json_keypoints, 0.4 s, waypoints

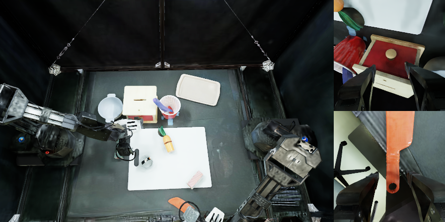R -340 -142 13, 11 14 -98, 80 -60 1, 47. L 75 124 100, 44 -35 -83, 4 93 -37, 50. Camera -239 9 919, 40 -3 -91, -3 -100 1
{"right": {"points": [-353.1, -158.2, 131.3, -366.8, -121.8, 12.9, -313.3, -161.5, 13.3]}, "left": {"points": [22.7, 165.6, 199.9, 76.8, 156.7, 87.5, 74.1, 91.3, 113.4]}}

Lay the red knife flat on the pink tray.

{"right": {"points": [-352.4, -158.6, 130.4, -347.2, -136.1, 12.3, -331.2, -148.0, 12.4]}, "left": {"points": [22.8, 165.6, 199.9, 76.8, 156.3, 87.6, 74.2, 91.6, 113.3]}}
